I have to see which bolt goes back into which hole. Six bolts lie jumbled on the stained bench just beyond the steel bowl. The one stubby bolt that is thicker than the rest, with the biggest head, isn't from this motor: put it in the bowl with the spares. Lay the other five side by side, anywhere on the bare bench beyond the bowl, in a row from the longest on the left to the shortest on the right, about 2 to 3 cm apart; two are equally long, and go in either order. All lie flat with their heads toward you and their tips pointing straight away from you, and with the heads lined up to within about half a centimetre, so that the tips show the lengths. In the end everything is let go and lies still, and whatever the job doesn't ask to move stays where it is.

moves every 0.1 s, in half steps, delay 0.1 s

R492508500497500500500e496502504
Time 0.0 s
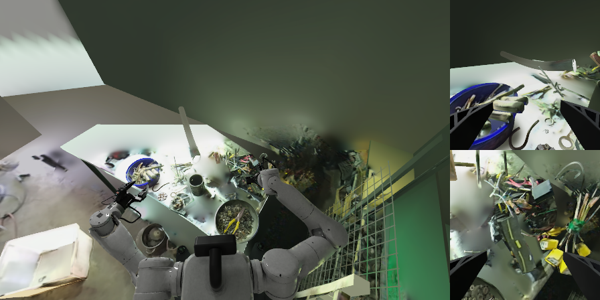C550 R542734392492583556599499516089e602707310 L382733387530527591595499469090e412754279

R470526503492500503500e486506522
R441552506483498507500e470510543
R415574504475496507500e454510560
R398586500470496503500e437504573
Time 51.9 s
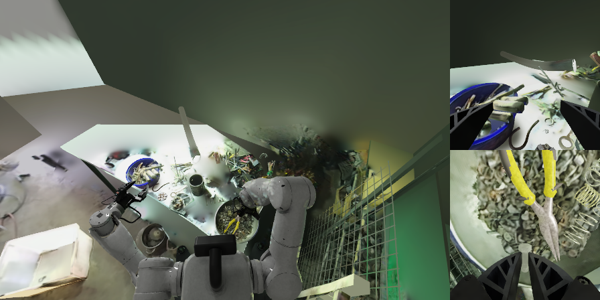C550 R530768356500600500439499579007e548635320 L382733387530527591595499469090e412754279

R501546499
R500540500
R501526501
R503516500
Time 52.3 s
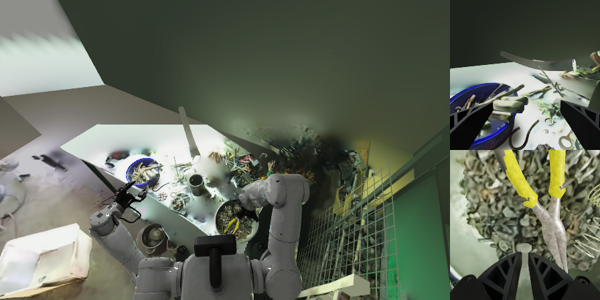C550 R530776355500600500439500579007e547639325 L382733387530527591595499469090e412754279

R501508501500502500514
R501504501500502500509
R500500503500502500505
hold
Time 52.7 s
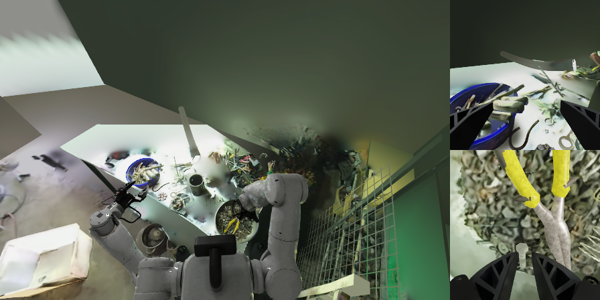C550 R530777355500600500439500579016e547641327 L382733387530527591595499469090e412754279

hold
hold
R501492501
R500484500
R499474501500500500540
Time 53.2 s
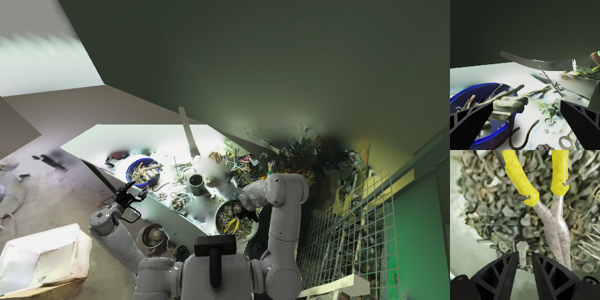C550 R531777355500600500440500580016e547640326 L382733387530527591595499469090e412754279

R497468500500498500540
R496462504500498500530
R493460507500500500511
R489466515
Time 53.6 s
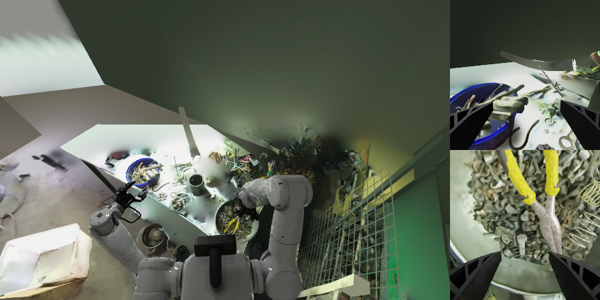C550 R530770356501600499439501579058e548636322 L382733387530527591595499469090e412754279

R485470519
R491482513
R495494506
hold
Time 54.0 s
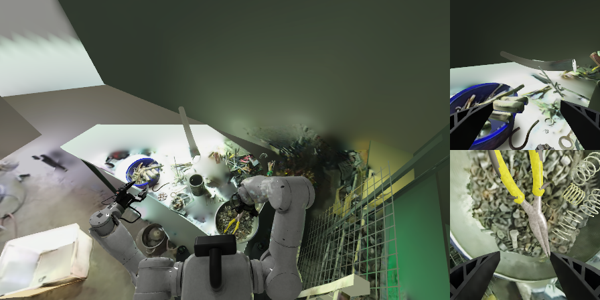C550 R529765358500600500440500580059e548634320 L382733387530527591595499469090e412754279

hold
hold
hold
hold
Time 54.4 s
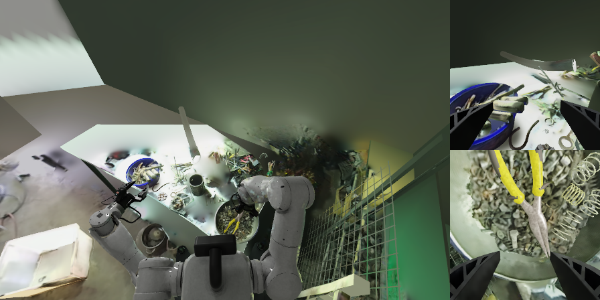C550 R529765358500600500439500580059e548634320 L382733387530527591595499469090e412754279

hold
hold
hold
hold
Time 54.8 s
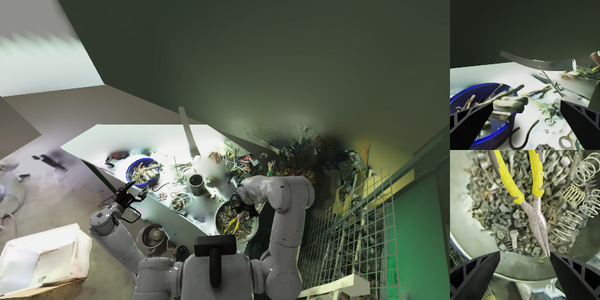C550 R528765358500600500439500580059e548634320 L382733387530527591595499469090e412754279

hold
hold
hold
